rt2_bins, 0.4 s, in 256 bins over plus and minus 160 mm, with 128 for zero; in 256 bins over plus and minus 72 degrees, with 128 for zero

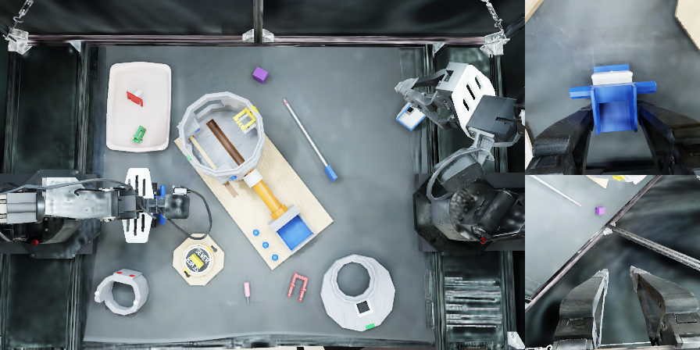R 179 -220 350, 39 57 -72, 26 68 68, 24. L 20 245 37, 0 -9 -100, -100 1 0, 39. Camera 7 6 846, 10 -2 -99, 0 -100 2

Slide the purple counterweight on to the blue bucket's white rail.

0 128 128 128 128 128 128 152 128 127 121 129 128 128 255
